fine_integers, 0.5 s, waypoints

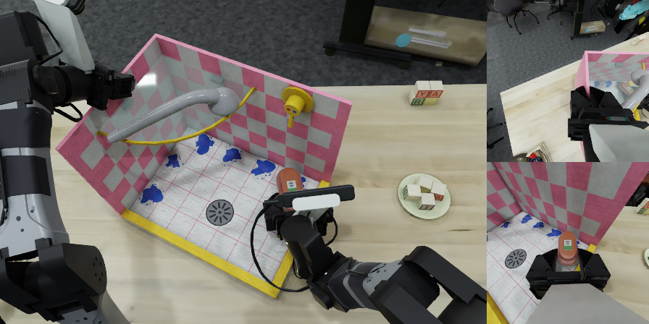R 371 -26 52, 91 16 -39, 17 -99 0, 57. L 489 294 311, 68 -33 -65, -43 -90 0, 8. Camera 8 7 843, 49 9 -87, 5 -100 -7
37101,-2626,5212,-25318,-2132,-16760,5671,48866,29395,31087,26323,-5936,12085,798

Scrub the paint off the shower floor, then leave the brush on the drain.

37422,-1366,3748,-25234,-2233,-16755,4424,48866,29395,31087,26323,-5936,12085,0
